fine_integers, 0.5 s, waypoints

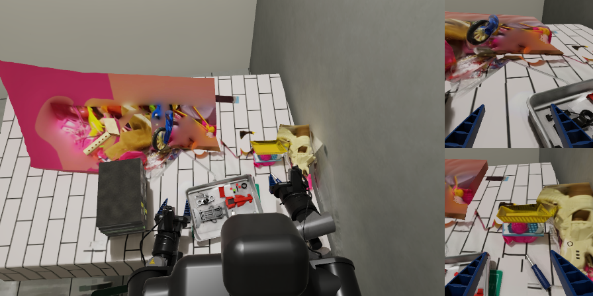R 401 -196 187, 83 14 -54, 11 -99 -8, 76. L 343 216 100, 95 -13 -27, -12 -99 3, 76. Camera 8 44 1285, 43 -2 -90, -5 -100 0
40099,-19628,18726,-26516,-911,-14268,7647,34334,21619,9955,24298,-1259,18288,7564

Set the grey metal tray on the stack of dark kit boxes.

37542,-18235,15726,-26194,-672,-13836,6280,34812,20739,9363,24481,-970,17785,6368
